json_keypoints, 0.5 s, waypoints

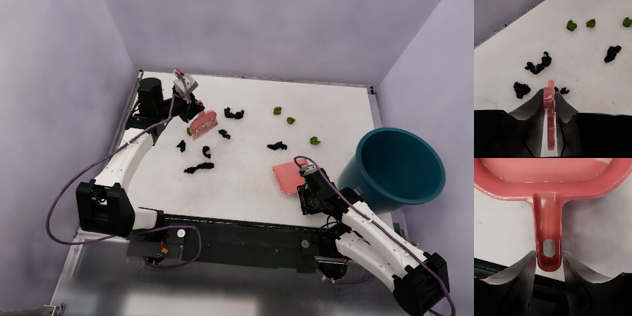R 130 -223 43, 37 13 -92, 32 -95 0, 28. L 382 178 260, 67 -68 -29, -71 -70 -1, 8. Camera -161 19 947, 46 3 -89, 8 -100 1
{"right": {"points": [85.2, -239.0, 153.5, 122.1, -200.6, 43.3, 137.5, -246.3, 43.1]}, "left": {"points": [301.3, 260.0, 295.0, 372.1, 168.5, 260.1, 392.4, 188.5, 260.4]}}

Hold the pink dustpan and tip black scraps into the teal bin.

{"right": {"points": [85.9, -228.3, 139.8, 154.1, -180.5, 50.4, 168.0, -224.1, 49.4]}, "left": {"points": [301.2, 260.1, 295.0, 374.5, 171.0, 259.9, 389.9, 186.3, 260.2]}}
